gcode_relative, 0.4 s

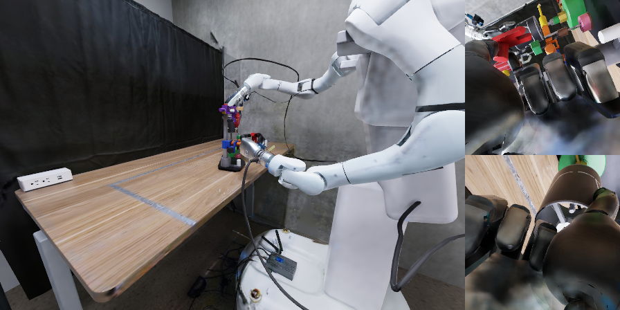R 592 -114 238, -3 4 -100, -82 -57 0, 81, tips -34 -117 246, -33 -217 246, -5 -143 145, 21 -137 143, 37 -147 131. L 351 81 186, 26 -93 26, 95 19 -26, 12, tips -39 156 227, -40 181 227, -20 155 132, 0 156 130, 15 166 116. Camera 20 779 294, 52 -82 -26, -84 -54 0

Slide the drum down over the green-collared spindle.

T1 G91 G1 X-0.2 Y0.1 Z-9.6 A0.0 B0.0 C0.0 S37.6
T2 G91 G1 X0.0 Y0.0 Z0.0 A0.0 B0.0 C0.0 S0.0
